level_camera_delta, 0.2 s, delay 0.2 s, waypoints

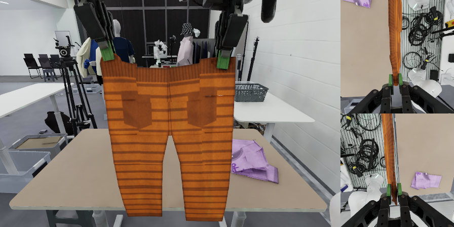R 113 45 382, -8 100 -1, 4 1 100, 13. L -133 25 382, 17 99 1, 2 1 -100, 11. Camera 563, 0 40 92, 100 1 0

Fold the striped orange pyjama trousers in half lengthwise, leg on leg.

R501621602510501500488 L501620603509499499489
